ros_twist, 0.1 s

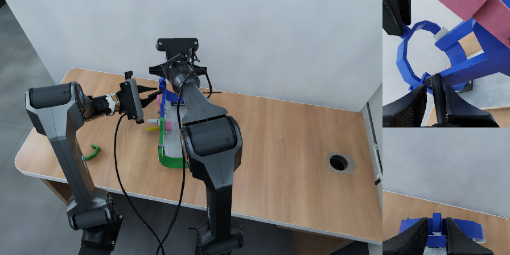R 463 48 165, 69 18 -70, 22 -97 -3, 21. L 418 121 91, 68 -68 -29, -63 -32 -71, 21. Camera -178 -117 807, 56 11 -82, 20 -98 1

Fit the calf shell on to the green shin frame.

right_twist: {linear: {x: 0.000, y: 0.000, z: 0.000}, angular: {x: 0.00, y: 0.00, z: 0.00}}
right_gripper: {position: 0.021}
left_twist: {linear: {x: -0.016, y: 0.061, z: -0.018}, angular: {x: 0.15, y: 0.10, z: 0.18}}
left_gripper: {position: 0.020}
